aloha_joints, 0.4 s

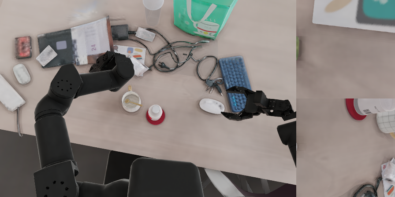R joints -17 -66 33 -90 -31 -2 63, 420 -243 115, 8 79 -61, 99 -10 0, 96. L joints -76 30 -117 -78 -11 72 -76, 453 370 20, -12 55 -83, -97 -22 0, 33. Camera 154 42 1155, 20 4 -98, 18 -98 0
[-1.326, 0.519, -2.034, -1.358, -0.189, 1.264, -1.322, 0.31, -0.304, -1.145, 0.584, -1.570, -0.533, -0.039, 1.108, 0.89]

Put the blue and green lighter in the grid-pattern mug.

[-1.356, 0.539, -2.043, -1.410, -0.194, 1.281, -1.345, 0.14, -0.304, -1.145, 0.584, -1.570, -0.533, -0.039, 1.108, 0.89]
